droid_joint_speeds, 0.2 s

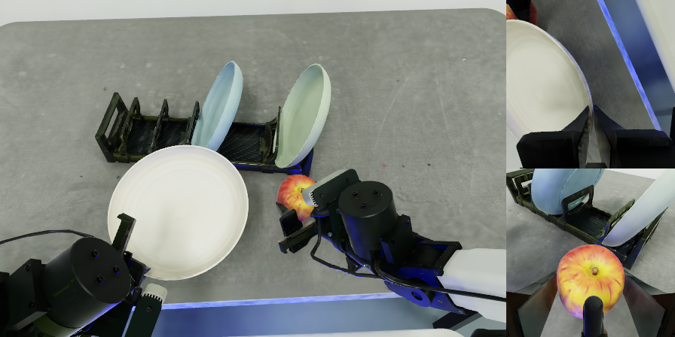R joints 43 72 18 25 11 6, 273 -93 75, 74 45 -50, 51 -86 -1, 67. L joints -70 48 38 -49 -24 56, 142 133 122, 53 -29 -80, -70 39 -60, 4. Camera -44 -7 610, 58 -2 -82, -4 -100 0

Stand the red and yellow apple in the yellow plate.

[-0.74, -0.72, -0.23, -0.44, -0.74, -0.44, 0.69, -0.12, 0.56, 0.05, 0.30, 0.04, -0.20, 1.00]
